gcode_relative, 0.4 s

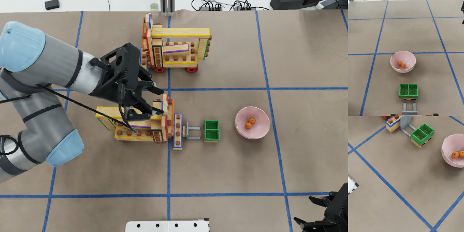R 156 -348 204, 24 24 -94, 70 -72 0, 64. L 415 12 293, 0 -69 -72, -100 2 -2, 52. Camera 186 -21 805, 35 -1 -94, -2 -100 0

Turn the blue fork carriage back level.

T1 G91 G1 X0.0 Y0.0 Z0.0 A0.0 B0.0 C0.0 S63.4
T2 G91 G1 X-15.7 Y97.2 Z23.0 A0.0 B0.0 C0.0 S52.1
